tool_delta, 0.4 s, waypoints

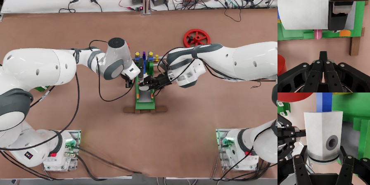R 9 918 353, -80 59 -10, 59 80 -9, 60. L -73 920 372, 9 99 -14, -1 -14 -99, 0. Camera 1042, -3 94 33, 100 3 0

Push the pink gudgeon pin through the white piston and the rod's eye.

R500507502499498499459 L508489510496503501499
